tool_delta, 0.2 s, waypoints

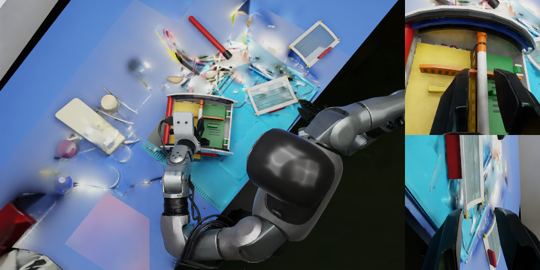R 281 1164 295, -60 42 68, -10 -88 46, 28. L -15 1109 242, 24 59 77, 96 -27 -10, 22. Camera 1206, 0 98 18, 100 0 0

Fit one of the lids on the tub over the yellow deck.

R505492493501496499499 L500500500500500500501
